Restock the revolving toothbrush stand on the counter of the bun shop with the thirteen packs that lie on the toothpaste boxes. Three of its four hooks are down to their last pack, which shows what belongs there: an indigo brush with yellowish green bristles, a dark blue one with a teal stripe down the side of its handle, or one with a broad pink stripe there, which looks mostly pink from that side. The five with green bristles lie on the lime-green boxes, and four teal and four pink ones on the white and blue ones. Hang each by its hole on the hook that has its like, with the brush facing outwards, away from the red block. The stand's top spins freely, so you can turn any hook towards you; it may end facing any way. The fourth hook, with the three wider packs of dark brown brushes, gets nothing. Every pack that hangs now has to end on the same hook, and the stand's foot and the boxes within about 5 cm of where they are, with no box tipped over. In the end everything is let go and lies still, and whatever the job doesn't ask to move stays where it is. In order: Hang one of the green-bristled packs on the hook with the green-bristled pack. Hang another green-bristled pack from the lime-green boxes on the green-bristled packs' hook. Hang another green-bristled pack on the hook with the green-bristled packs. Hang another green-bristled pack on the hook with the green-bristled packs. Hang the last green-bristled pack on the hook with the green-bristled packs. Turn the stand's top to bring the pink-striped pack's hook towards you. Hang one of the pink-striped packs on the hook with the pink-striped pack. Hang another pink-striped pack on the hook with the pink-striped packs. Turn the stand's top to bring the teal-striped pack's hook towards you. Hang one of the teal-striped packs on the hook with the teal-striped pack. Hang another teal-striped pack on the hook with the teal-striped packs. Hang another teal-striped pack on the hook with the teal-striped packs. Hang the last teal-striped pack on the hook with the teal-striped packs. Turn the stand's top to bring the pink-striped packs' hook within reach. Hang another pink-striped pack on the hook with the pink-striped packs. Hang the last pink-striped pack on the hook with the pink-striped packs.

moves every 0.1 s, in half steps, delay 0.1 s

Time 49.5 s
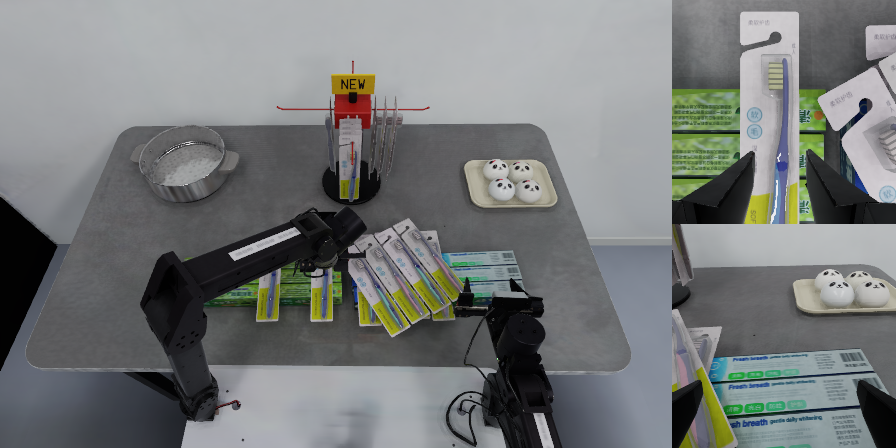C556 R579701352500525597600502499092 L489708364499595531600501503030

L496498500
L497496501
L497496501
L497496501
L497496501
L499496502
L499496502
L499496504
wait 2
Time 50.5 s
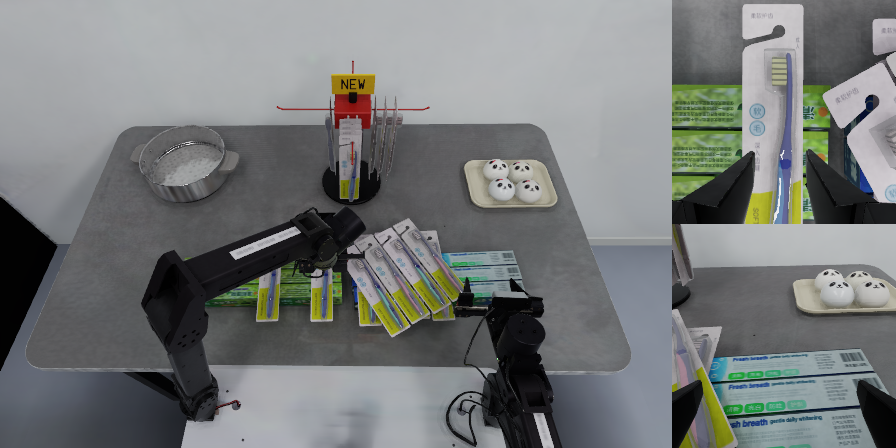C556 R579701352500525597600502499092 L488709364498595530600501503030

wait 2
L500516506
L500530511
L501536513
L502528512
L503522510
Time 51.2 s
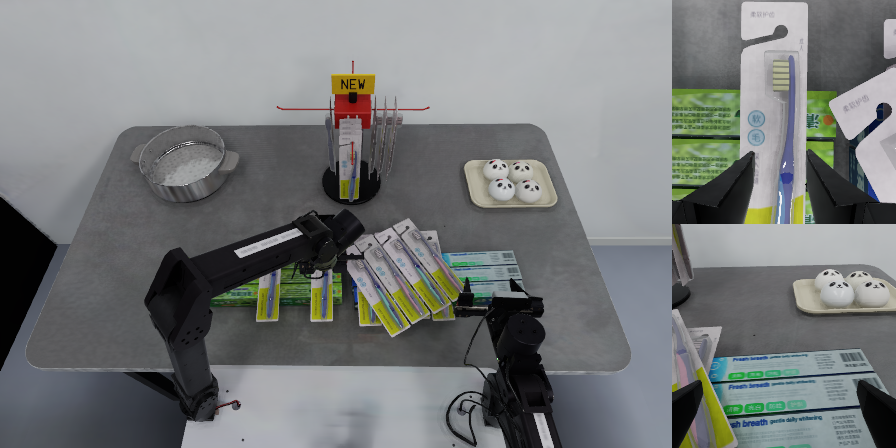C556 R579701352500525597600502499092 L488713366498595530600501504030

L503520508
L501520507
L502518505
L502518505
L502520505
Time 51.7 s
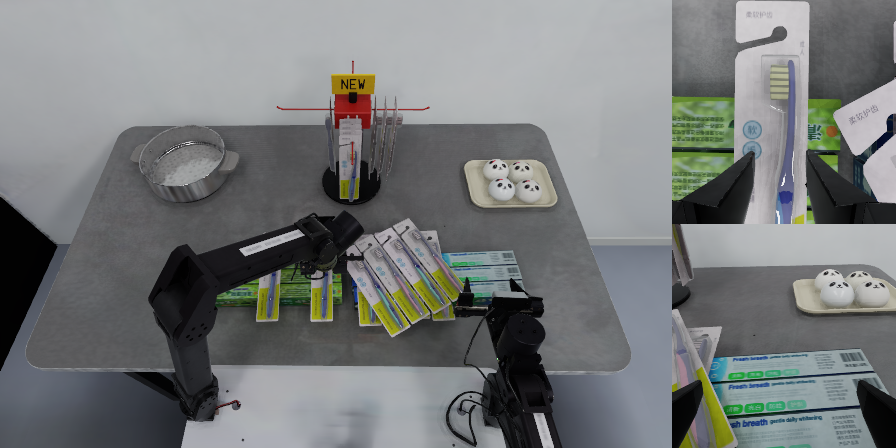C556 R579701352500525597600502499092 L488717367498595531600501504030

L500516504
L501510503
L502506501
L502506501498502499470
L502506501498502499470
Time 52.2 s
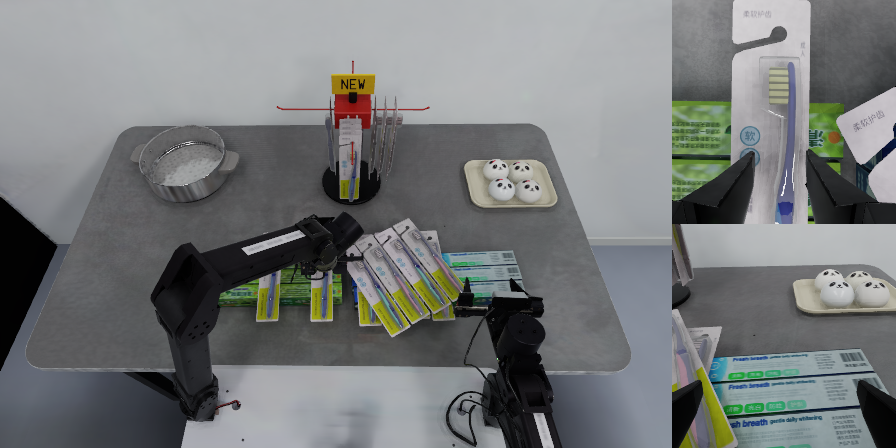C556 R579701352500525597600502499092 L488718368498595531600501504025

L503506499498502499480
L501504498498502499480
L501504498498500499480
hold
hold
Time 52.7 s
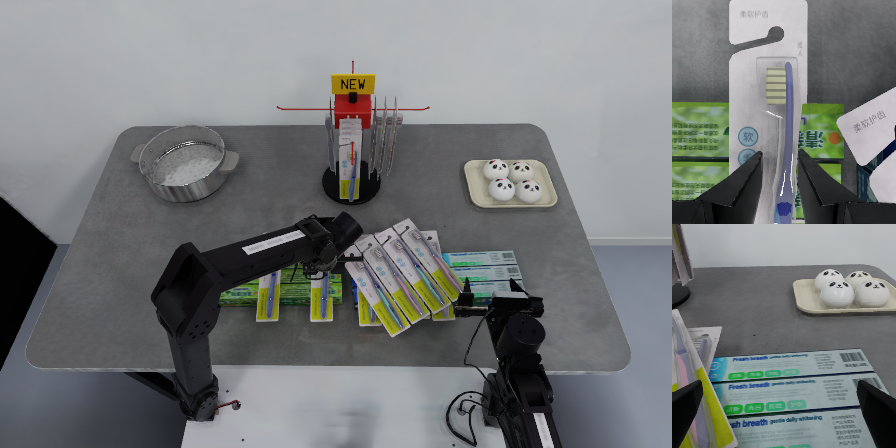C556 R579701352500525597600502499092 L488719368498595530600501503020

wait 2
L502464490506500500490
L502426484513500501490
L503404467528500500490
L499404459540500501490
L500412452544498503490
L499412459545496501490
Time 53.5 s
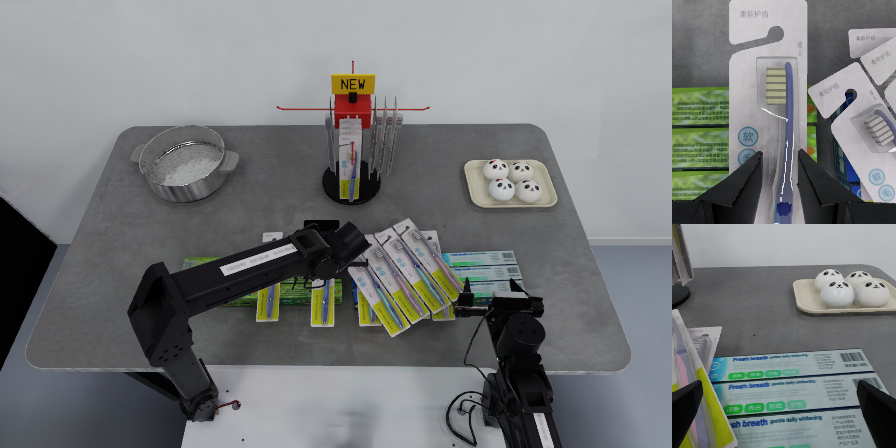C556 R579701352500525597600502499092 L490703360500589546600500500020

L501408466545496501490
L502404468547496501490
L506406479548496500490
L509408488548496500490
L514418508548496500490
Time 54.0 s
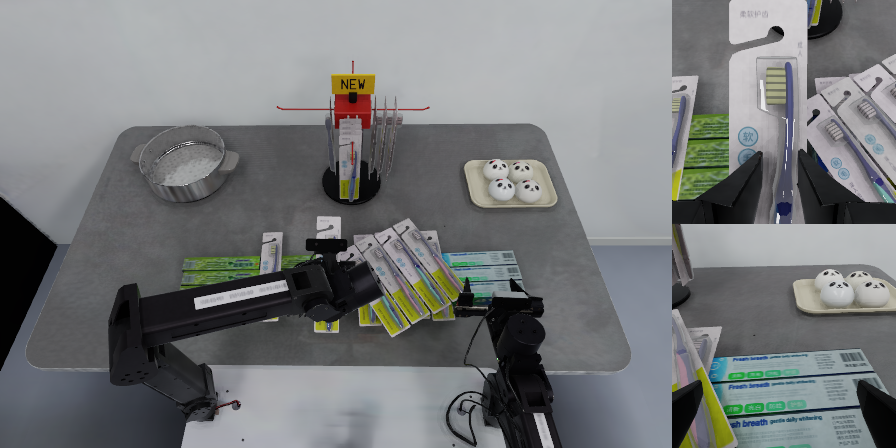C556 R579701352500525597600502499092 L494683352500569573600501499020

L517426522548496500490
L523444546548498500490
L529458563548500500490
L521470549533500498490
L519480550525498497490
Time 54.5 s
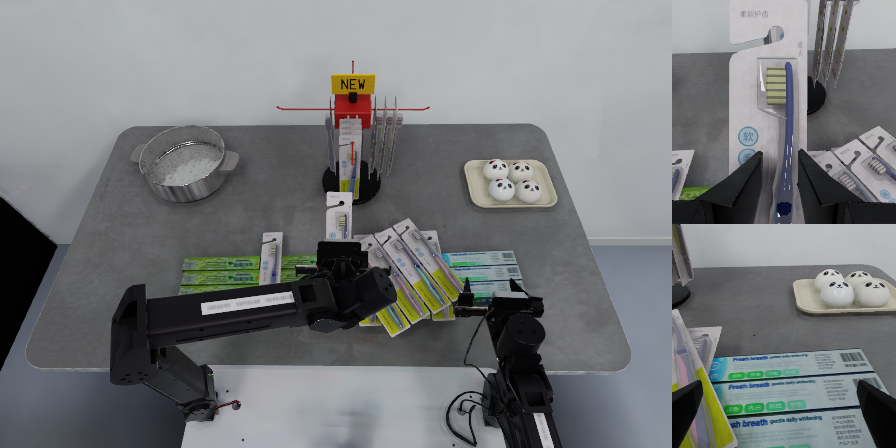C556 R579701352500525597600502499092 L499672360501541591600501499020

L517494561524498499490
L518502568523498501490
L516492547518500498490
L510490539512500496490
L505496536508500497490
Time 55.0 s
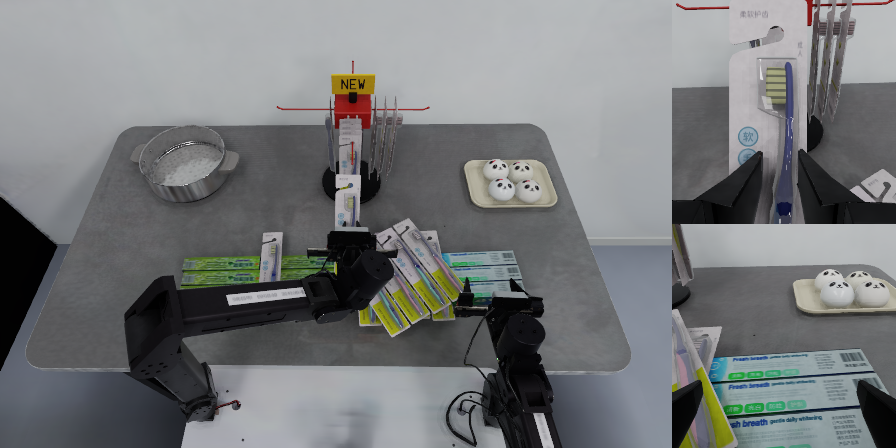C556 R579701352500525597600502499092 L503673373500528596600502499020

L503500536507500499490
L503498529
L504496523
L503494519
L502494516505500498490
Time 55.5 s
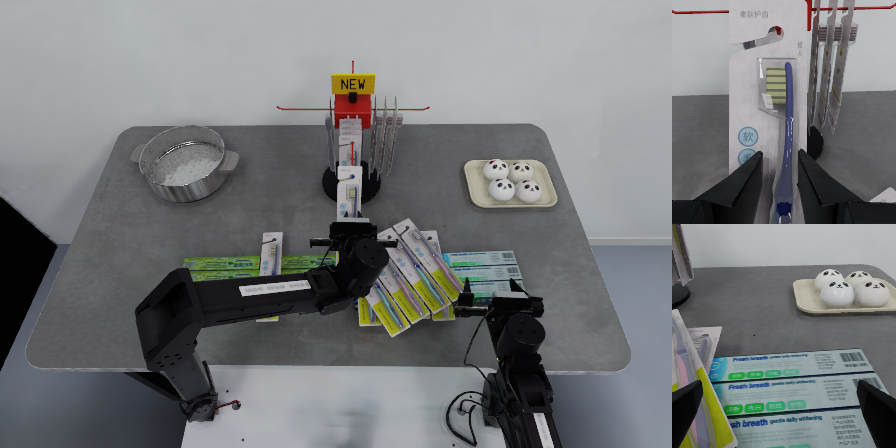C556 R579701352500525597600502499092 L504675380501525597600502499020

L502494516
L500494515
L500494515
L500492511
L500492504
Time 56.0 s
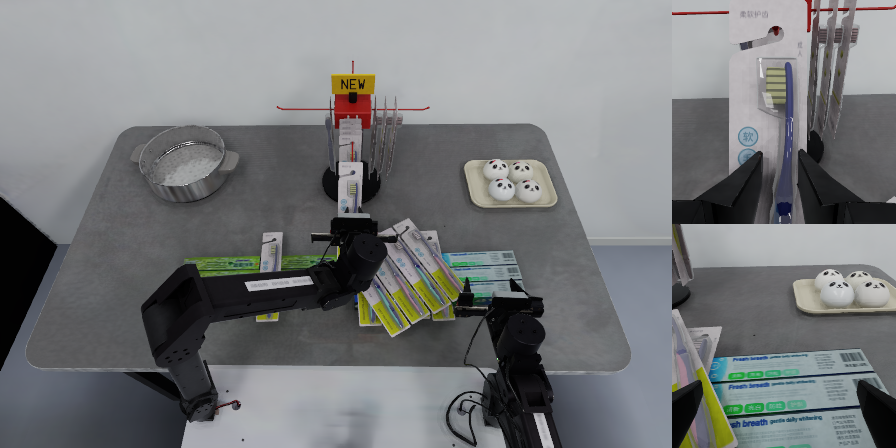C556 R579701352500525597600502499092 L505676383501524597600502499020

L502490501
L499490502
L499490502
L500492500
L500492500
L500494500
L498496499
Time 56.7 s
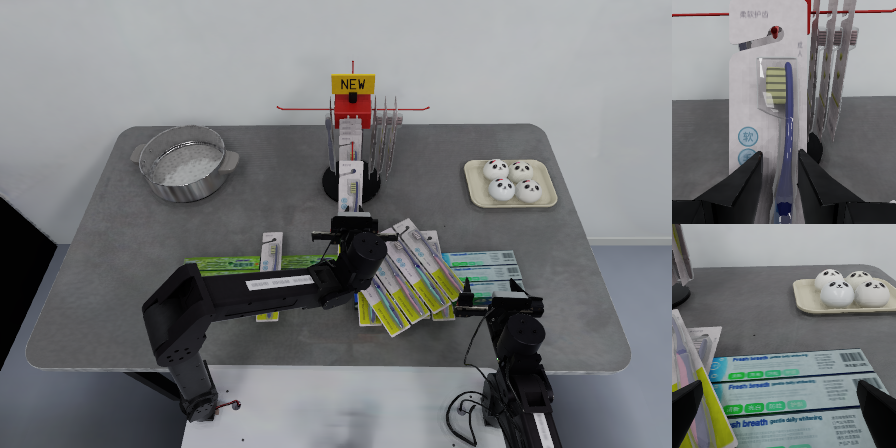C556 R579701352500525597600502499092 L505676384501524597600501499020

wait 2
L498500510
L498502521
L500506528
L502510527
L503514531
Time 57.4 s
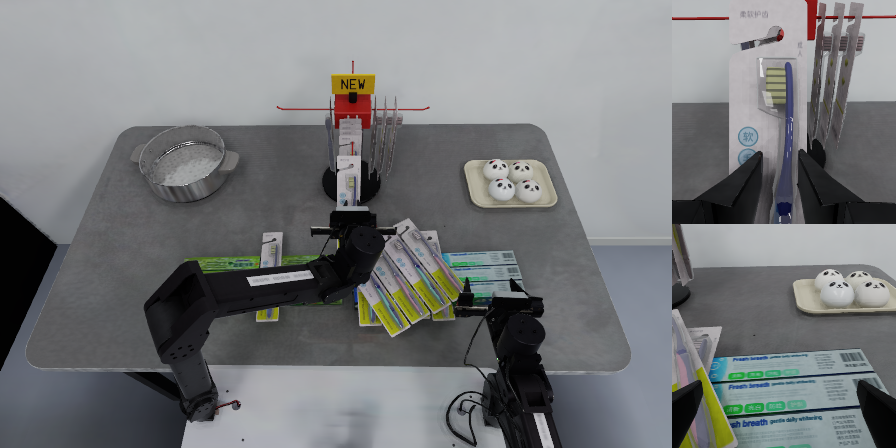C556 R579701352500525597600502499092 L504675387500523597600500500020

L505516536
L505514536
L506508535
L505510536513502501490
L505516536523502501490
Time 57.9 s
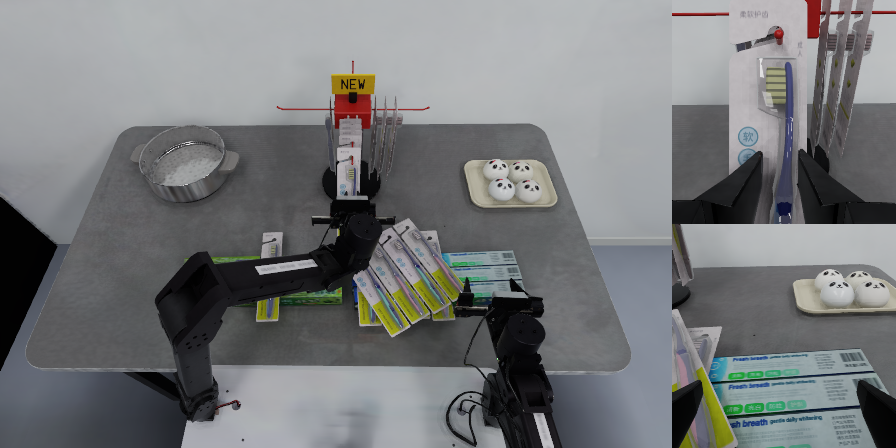C556 R579701352500525597600502499092 L504677395500522598600500500020

L504514538532502500490
L504506538535502499490
L503504536532502500490
L503502529528502500490
L504500523523504501490
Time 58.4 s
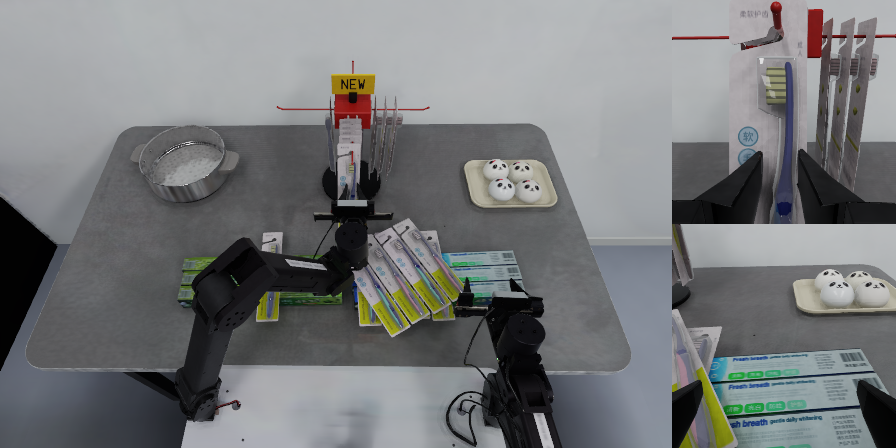C556 R579701352500525597600502499092 L504680404500499600600500500020

L503500514513504501490
L504502512510502502490
L506504513510502502490
L505510515512502503490
L504508517512502503490
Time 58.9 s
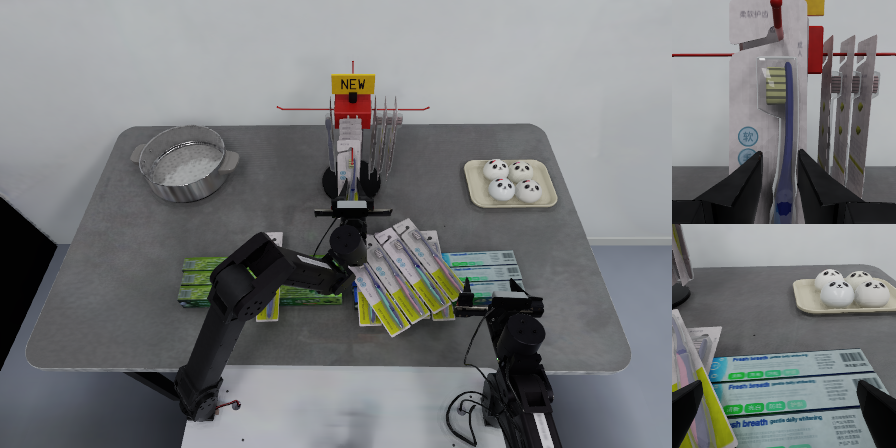C556 R579701352500525597600502499092 L504679407500487599600500500021

L504506517514504503490
L503506510509504504490
L503506503
L506506502
L506510502
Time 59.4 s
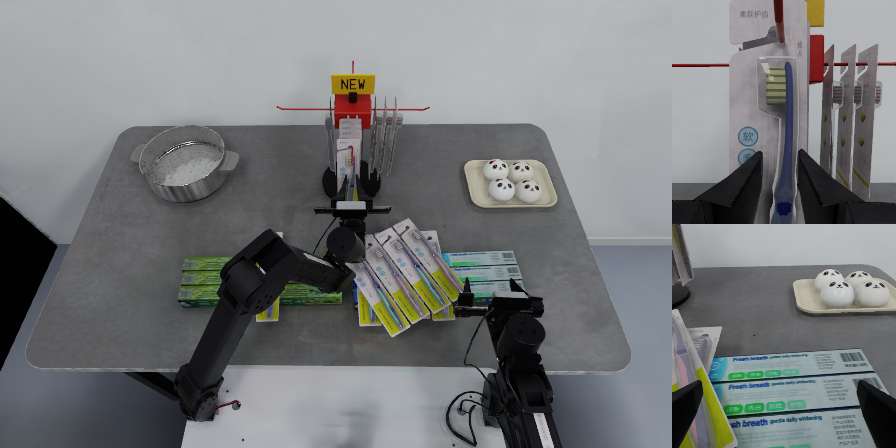C556 R579701352500525597600502499092 L504679409500480598600500500021

L506510502
L506510502
L504508501
L502506501
L502504501
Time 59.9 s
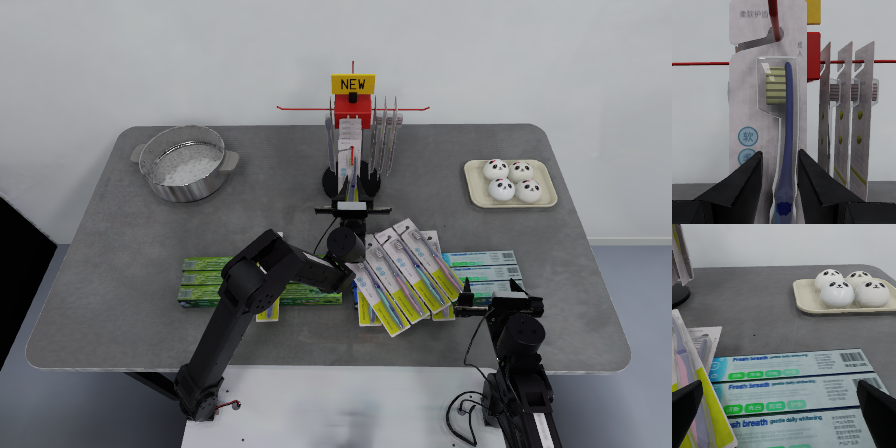C556 R579701352500525597600502499092 L505679410501480598600501499021

hold
hold
hold
hold
L500500500500500500514
L500500500500500500510
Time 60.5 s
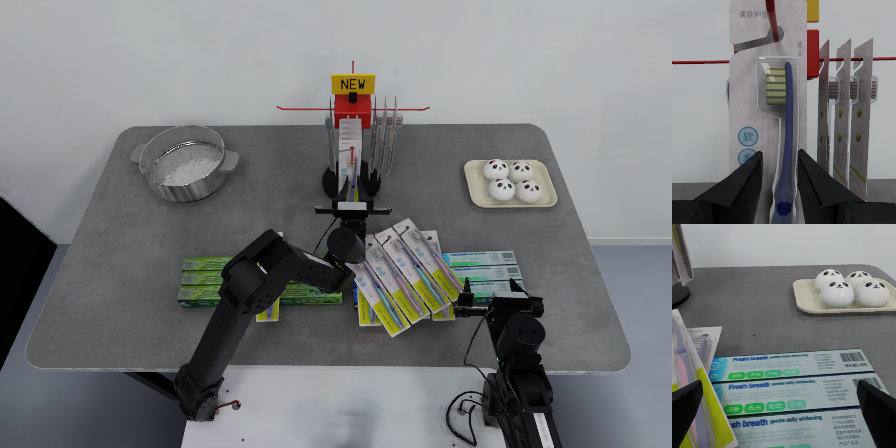C556 R579701352500525597600502499092 L505680410502480598600501499021

L500500500500500500507
hold
hold
hold
L492504471494500500500
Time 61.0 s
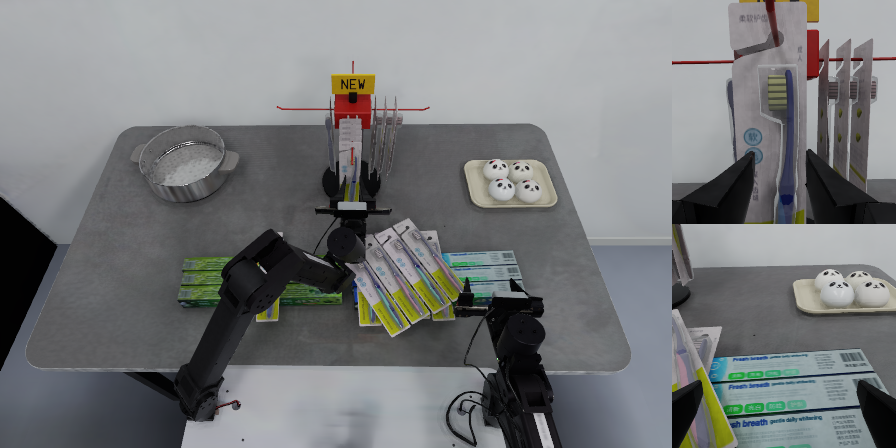C556 R579701352500525597600502499092 L505680410502480598600501499030

L487506441490500498500
L489496442491498496500
L475500455481498494500
L456512465465496495500
L449518465458496496500
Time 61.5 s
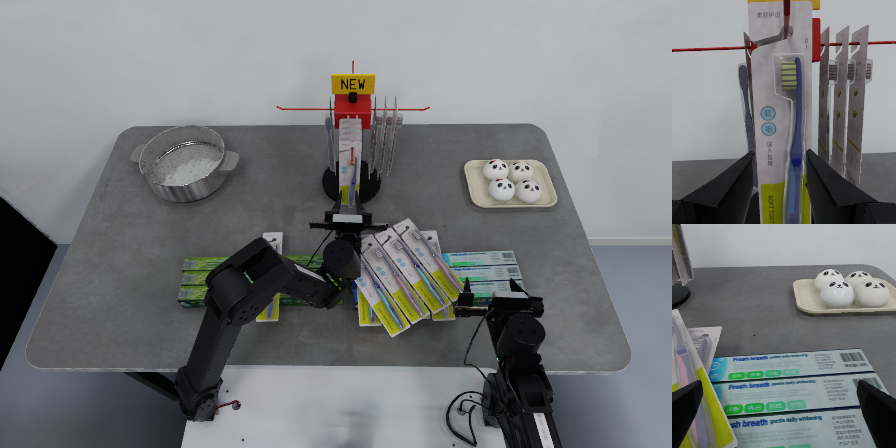C556 R579701352500525597600502499092 L501682399502492600600502498030

L451526461456498497500
L451532461454496497500
L451530461454496497500
L449530460454496497500
L448530458454498497500
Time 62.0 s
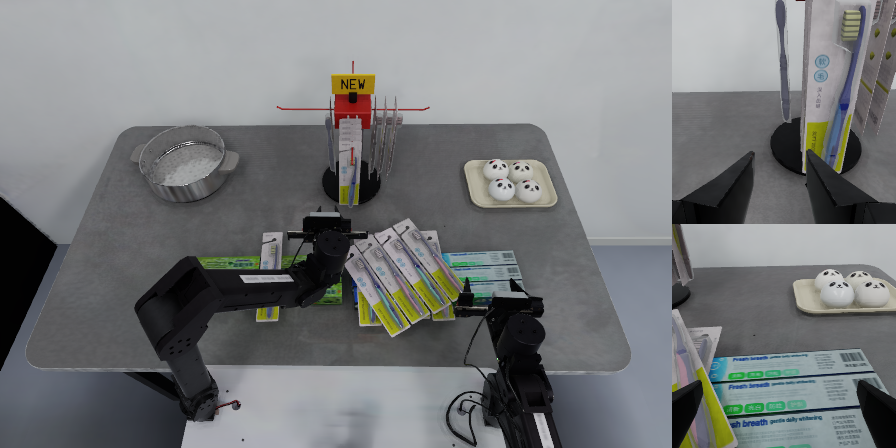C556 R579701352500525597600502499092 L489688391500527596600501500030

L450528458456498497500
L450524458456496497500
L451522457456496497500
L449522456456496497500
L449520456456496497500
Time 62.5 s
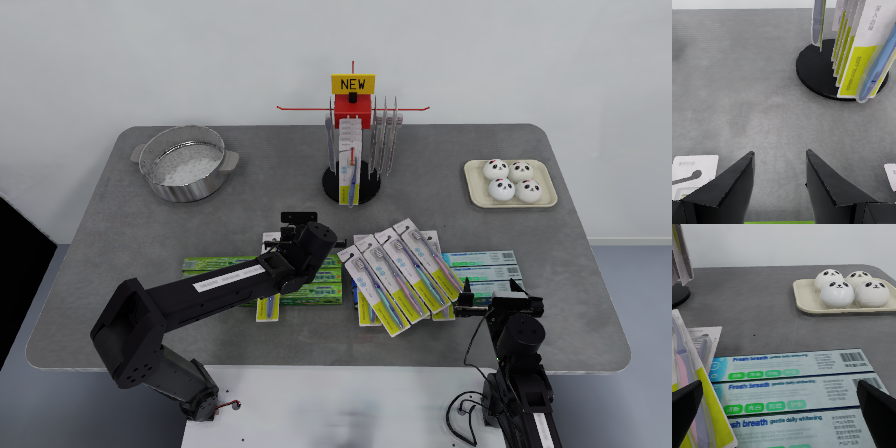C556 R579701352500525597600502499092 L477695381498559580600501501030

L451520457456496497500
L451518455456498497500
L451518455458498498500
L454514458460498497500
L460510465467498497500
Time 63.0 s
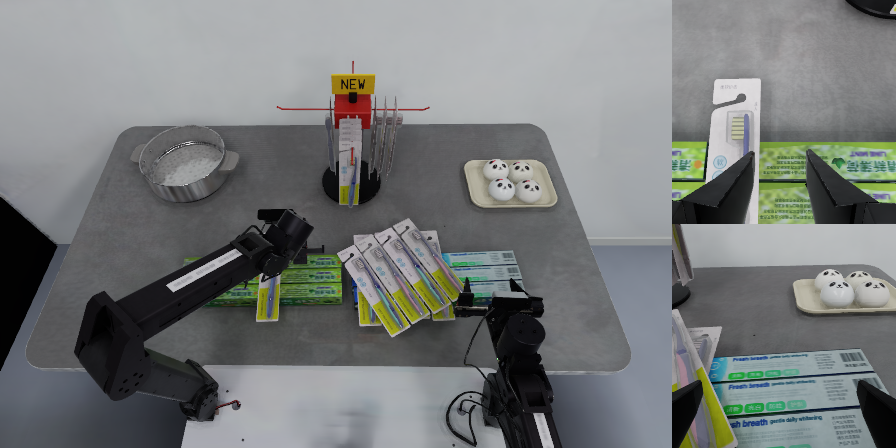C556 R579701352500525597600502499092 L466702371498585553600501503030

L469506470475498499500
L480508481483500500500
L484510491487500499500
L488510497492500499500
L490508498494500500500
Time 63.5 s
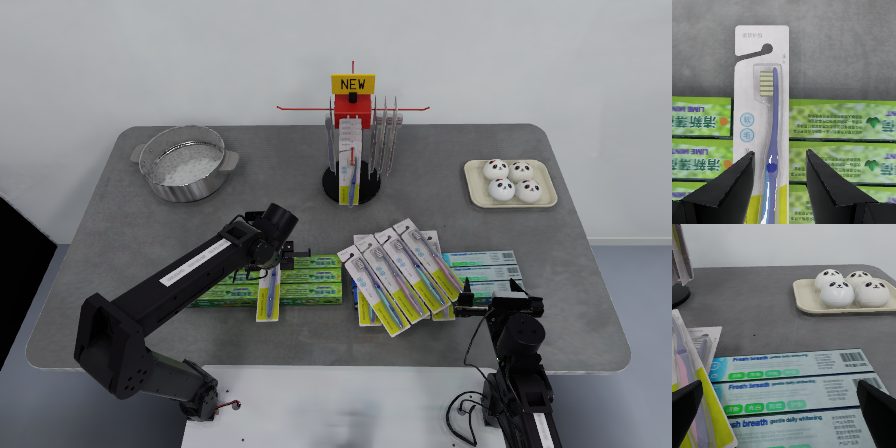C556 R579701352500525597600502499092 L459706365498594535600500505030

L492508499496500500500
L491508496496500500500
L491508496494500500500
L492506499
L496502500
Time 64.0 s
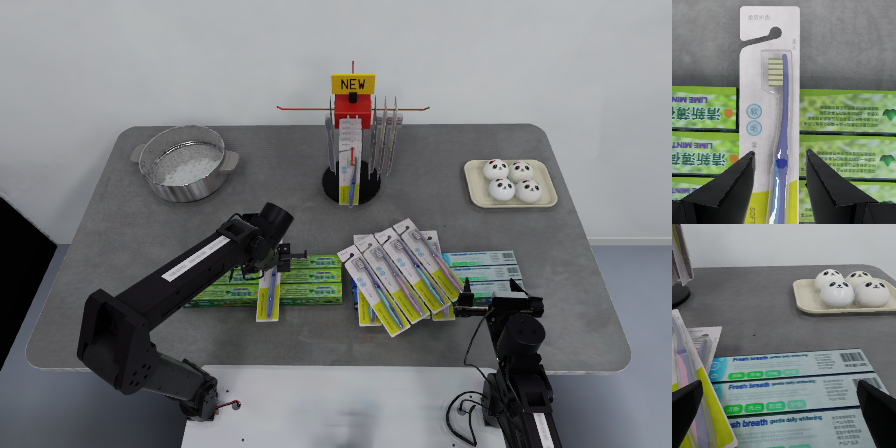C556 R579701352500525597600502499092 L457709364498595530600500505030

L499496502
L500494504
L500494504
L499494504
L499496504
L499496502
hold
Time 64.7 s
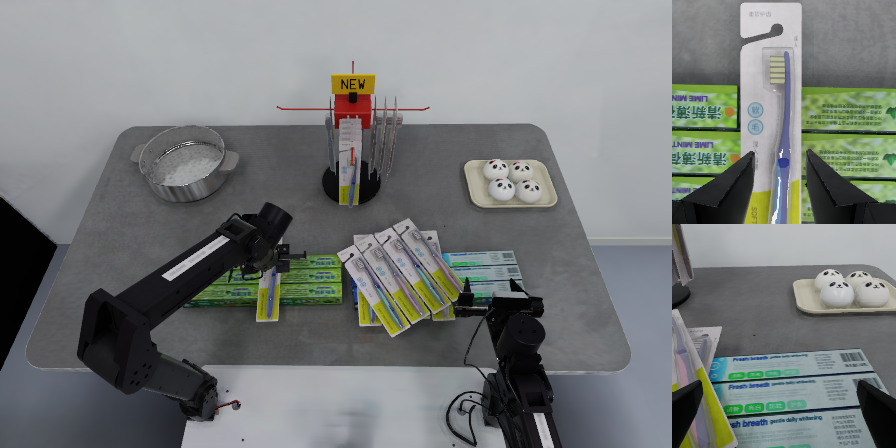C556 R579701352500525597600502499092 L457709364498595530600500504030

hold
hold
hold
L500516506
L500530511
L499536513
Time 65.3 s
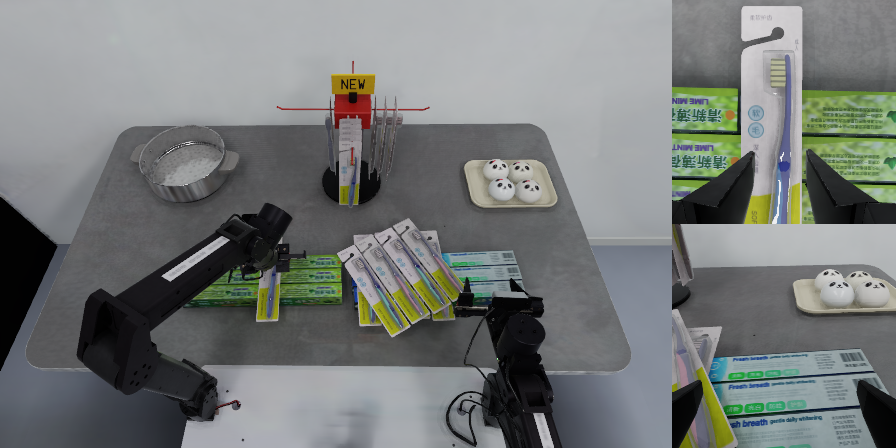C556 R579701352500525597600502499092 L457710365498595531600500505030

L500526511
L501520509
L501520507
L502520505
L502518505
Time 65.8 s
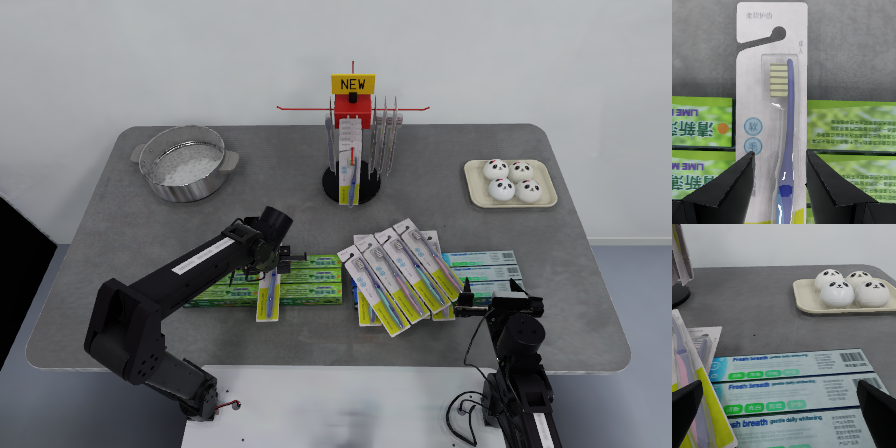C556 R579701352500525597600502499092 L457716367498595531600501505030

L500518504
L500518504
L501514503
L502508501
L503506499
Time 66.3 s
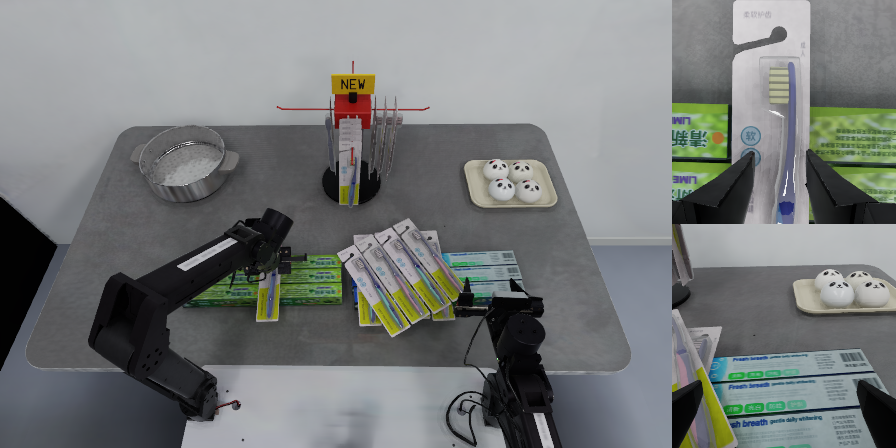C556 R579701352500525597600502499092 L456719368498595531600501505030

L503506499496500499470
L501506498496500499470
L501502498498500499480
L501502498498500499480
L501502498498500499480
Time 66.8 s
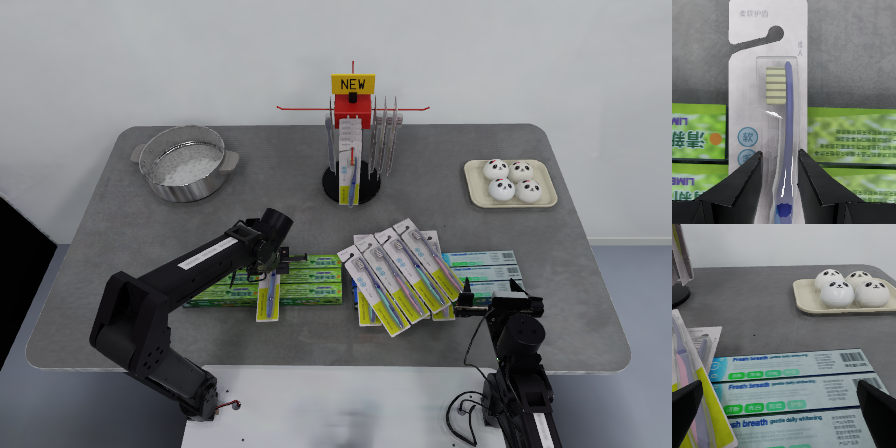C556 R579701352500525597600502499092 L457719368498595530600500505020

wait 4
L513466501506502500490
L525430503514502501490
L545422511532500502490
L554436515540498503490
L562444518545498501490
L562438523549496500490
